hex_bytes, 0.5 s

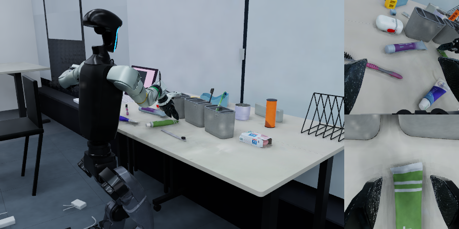R 3 421 1477, 45 85 28, 53 0 -85, 56. L -322 287 1663, 91 35 22, 35 -39 -85, 82. Camera 450, 0 27 96, 100 1 0

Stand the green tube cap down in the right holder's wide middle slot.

7CB7FA84780F7D981ED3D800800800800800800000
